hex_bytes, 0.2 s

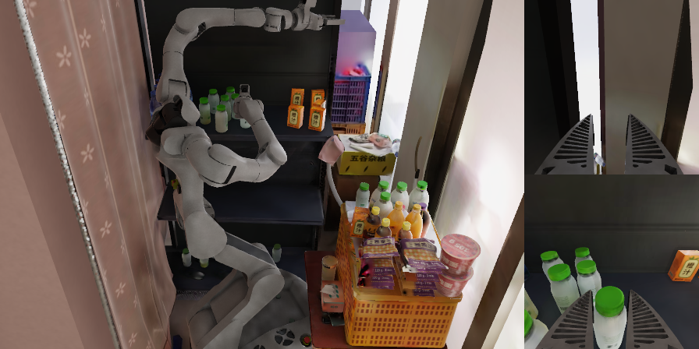R -76 966 1995, 0 41 91, 100 0 0, 59. L 326 575 2033, 84 16 52, 53 0 -85, 58. Camera 1661, 0 56 83, 100 0 0

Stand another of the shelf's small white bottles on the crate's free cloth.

8058037FF8008008007F080080080080080080081F
